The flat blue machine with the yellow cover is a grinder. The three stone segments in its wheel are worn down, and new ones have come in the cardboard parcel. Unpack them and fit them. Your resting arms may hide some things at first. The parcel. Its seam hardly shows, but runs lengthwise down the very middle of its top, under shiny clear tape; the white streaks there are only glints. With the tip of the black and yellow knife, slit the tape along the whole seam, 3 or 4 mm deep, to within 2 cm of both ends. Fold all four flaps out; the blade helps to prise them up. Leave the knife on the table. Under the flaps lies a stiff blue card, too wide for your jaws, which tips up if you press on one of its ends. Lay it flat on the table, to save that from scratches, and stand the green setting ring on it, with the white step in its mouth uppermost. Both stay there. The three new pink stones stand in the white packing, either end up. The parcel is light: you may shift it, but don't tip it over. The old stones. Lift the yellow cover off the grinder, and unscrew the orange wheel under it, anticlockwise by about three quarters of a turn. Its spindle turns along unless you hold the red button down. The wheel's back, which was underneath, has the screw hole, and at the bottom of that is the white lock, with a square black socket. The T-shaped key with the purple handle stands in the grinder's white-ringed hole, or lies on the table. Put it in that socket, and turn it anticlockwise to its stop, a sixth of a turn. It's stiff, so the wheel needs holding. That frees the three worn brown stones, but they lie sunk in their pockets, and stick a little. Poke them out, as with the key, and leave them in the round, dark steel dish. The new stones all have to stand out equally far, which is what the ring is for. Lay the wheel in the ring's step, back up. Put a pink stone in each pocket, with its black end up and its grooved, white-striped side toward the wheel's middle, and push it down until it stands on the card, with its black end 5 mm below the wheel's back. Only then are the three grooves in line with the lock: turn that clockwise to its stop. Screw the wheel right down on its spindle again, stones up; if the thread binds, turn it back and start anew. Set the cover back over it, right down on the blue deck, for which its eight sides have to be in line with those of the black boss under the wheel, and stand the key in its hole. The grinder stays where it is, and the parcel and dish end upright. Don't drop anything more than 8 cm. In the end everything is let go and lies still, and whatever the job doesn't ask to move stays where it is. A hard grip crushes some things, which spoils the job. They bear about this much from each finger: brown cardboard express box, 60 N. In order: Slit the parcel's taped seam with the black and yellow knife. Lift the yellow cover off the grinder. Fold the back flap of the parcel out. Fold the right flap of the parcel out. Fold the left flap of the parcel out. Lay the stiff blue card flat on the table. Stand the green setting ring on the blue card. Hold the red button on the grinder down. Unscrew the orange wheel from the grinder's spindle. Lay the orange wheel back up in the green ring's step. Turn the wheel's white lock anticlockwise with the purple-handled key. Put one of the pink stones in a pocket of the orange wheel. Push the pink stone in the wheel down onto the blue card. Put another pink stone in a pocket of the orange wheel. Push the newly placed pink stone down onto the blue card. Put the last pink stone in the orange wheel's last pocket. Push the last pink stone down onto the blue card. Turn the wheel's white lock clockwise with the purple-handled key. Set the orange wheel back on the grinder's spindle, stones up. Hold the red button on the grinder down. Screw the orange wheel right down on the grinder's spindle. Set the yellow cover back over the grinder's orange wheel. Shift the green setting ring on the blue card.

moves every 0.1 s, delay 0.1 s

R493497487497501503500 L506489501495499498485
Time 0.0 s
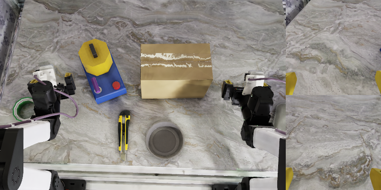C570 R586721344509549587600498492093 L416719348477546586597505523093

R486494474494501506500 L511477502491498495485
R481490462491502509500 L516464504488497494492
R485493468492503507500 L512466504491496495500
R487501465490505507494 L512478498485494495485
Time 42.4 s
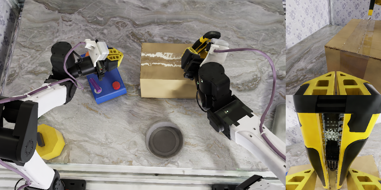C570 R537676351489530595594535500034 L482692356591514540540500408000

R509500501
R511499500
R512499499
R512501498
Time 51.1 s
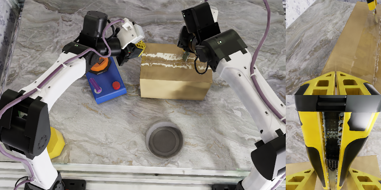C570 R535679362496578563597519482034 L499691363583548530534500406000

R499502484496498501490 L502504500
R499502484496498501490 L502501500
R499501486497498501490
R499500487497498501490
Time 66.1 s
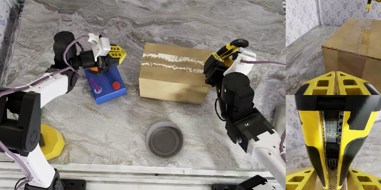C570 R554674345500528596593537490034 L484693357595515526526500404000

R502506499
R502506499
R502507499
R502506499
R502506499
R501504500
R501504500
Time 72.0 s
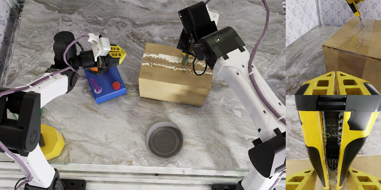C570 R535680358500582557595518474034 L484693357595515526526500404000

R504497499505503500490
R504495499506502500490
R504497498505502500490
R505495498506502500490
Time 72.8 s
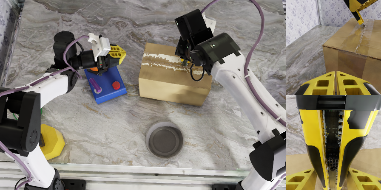C570 R534684356500583556595518473034 L484693357595515526526500404000

R505487499506502500490
R505485499506502500490
R506485499506502500490
R506485499506502500490
R506485499506502500490
R506485499506502500490
R506485499506502500490
R505487499505502500490
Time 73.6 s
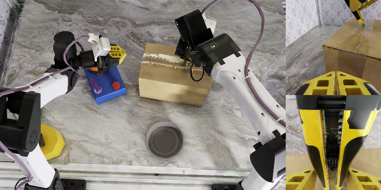C570 R535683356500582557594518473034 L484693357595515526526500404000

R504491500504501500490
R502498501
R501503501
R500504502
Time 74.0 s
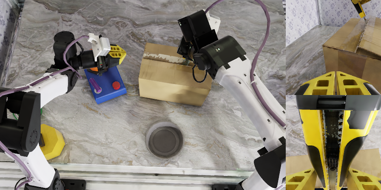C570 R536680355501580560594520472034 L484693357595515526526500404000

R499502502
R499501502
hold
hold
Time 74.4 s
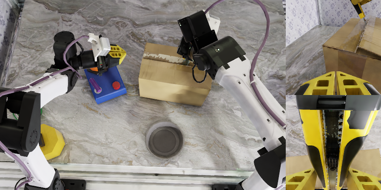C570 R536680355501580560594520472034 L484693357595515526526500404000

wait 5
R500500498 L500491499498500501500
R499499496 L500482499497500501500
R499498495 L511480502496501506500
R499497493 L522478506497502512500
R500495493 L532486509497503518500
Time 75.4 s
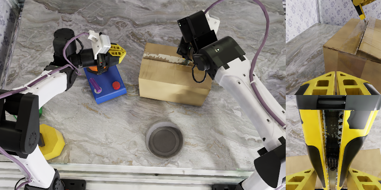C570 R535680355501580561594520473034 L485690359595518526527497404000

R501493493 L541499505494504522500
R502490492 L540511505493503524500
R502488491 L537523508491501525500
R503486488498501499490 L522536507491500520500
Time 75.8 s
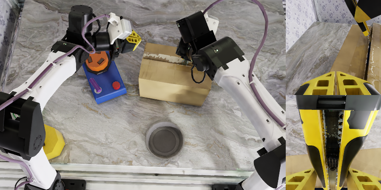C570 R535680355501580561594519473034 L498680363592532523522505403000

R504484484498501498490 L509541503492499514500
R504482482497501499490 L498541498493499509500
R504483481497501499490 L497535498494499506500
R503480478 L499530497495500504500
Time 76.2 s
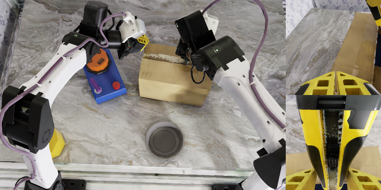C570 R535678354502580560595518473034 L502685364587544522522504403000

R503478476 L499527497495501503500
R501475472500501500490 L500523498496501502500
R500473469501501501490 L501521498496501502500
R499475466503501502490 L501521498496501502500
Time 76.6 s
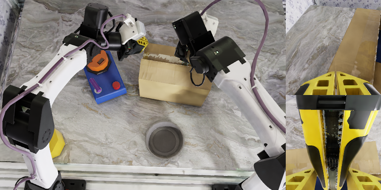C570 R533674350502579561595518473034 L502687364586545522523503403000

R498480465505501503490 L501520499496501502500
R501489464506502501490 L501518499497501502500
R502497465507502500490 L501511498
R500501470510503500490 L500504498
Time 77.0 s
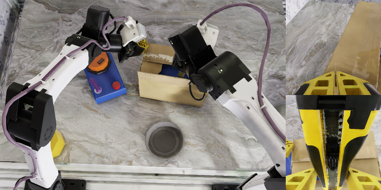C570 R531669340500576565595520476034 L502692364586547520522501402000

R499503474512503501490
R499504478514504502490
R499504482515504502490
R500500490512504503490
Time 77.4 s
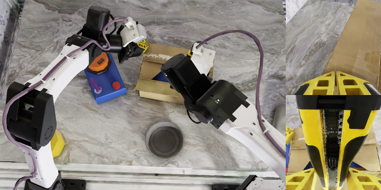C570 R529672331501569572596520479034 L502692364586547520522502402000

R503500494510504502490
R505500497508504501490
R506503496506504500490
R506503495505503500490
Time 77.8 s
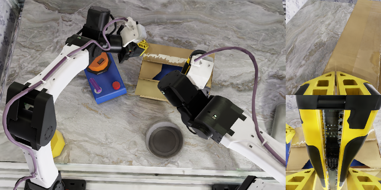C570 R529675328502563578595522480034 L502692364586547520522502402000

R506503495504503499490
R506504494504502499490
R506503494503502499490
R506503495503502499490
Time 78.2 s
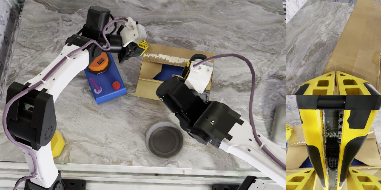C570 R529677327504561579596521480034 L502692364586547520522502402000

R506500497502502500490
R505499498
R505498498
R505498498
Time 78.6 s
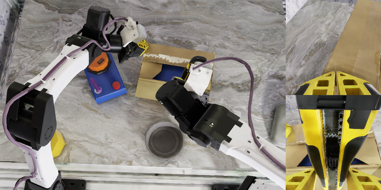C570 R529678326504560580596520480034 L502692364586547520522502402000

R505498498
R505498498
R504498498
R503498499
hold
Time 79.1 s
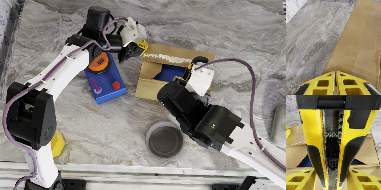C570 R530677326505559580595521479034 L502692364586547520522502402000

hold
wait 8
R506488495497500496490 L500493498498500500500
R511474492494500492490 L499485496496500501500
R511472492495500493490 L499484496496500501500
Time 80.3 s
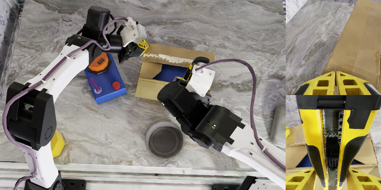C570 R531676325506560580596520478034 L502692363586548520522501402000

R515479496491500496490 L488475494
R522498498485500497490 L478466494
R522505498483500498490 L474462495
R525507500481499501490 L467458495504497499500
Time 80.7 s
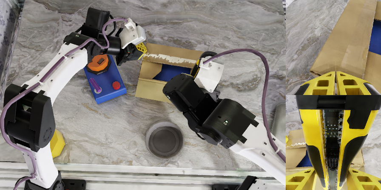C570 R536669324509564577595517475034 L499692359584553515521493403000

R525511498479496502490 L461455496506495500500
R525513498478495503490 L460454495507494500500
R526513497478494504490 L458463491505491503500
R526512497478493506490 L456475489503489506500
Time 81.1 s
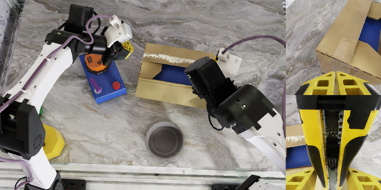C570 R546672326511576565594514468034 L489685356581555518527492404000

R524512497479493506490 L458483490501488508500
R523515498479492507490 L456484492502486509500
R521520498477491507490 L454483492502485510500
R518522499478491507490 L456483493502486510500
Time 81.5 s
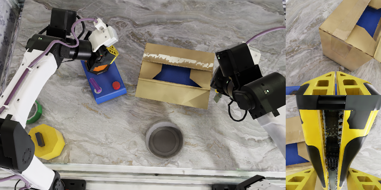C570 R558675326508586551593513464034 L477683351574563524538491408000

R515526501477491508490 L454480495504485510500
R511528503478491509490 L452480496505484511500
R507525504480491509490 L456482498505485510500
R502530505480492510490 L469482502506489506500
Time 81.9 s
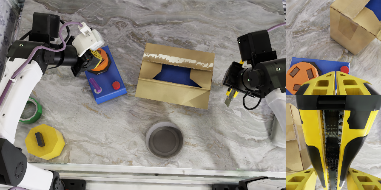C570 R567684327504594533593509463034 L464681347563571532551494414000

R498533506479493510490 L483485506506494503500
R496530506482494510490 L490487507505496501500
R496533506481496510490 L492486509506497500500
R496535504480497510490 L493485509506497500500
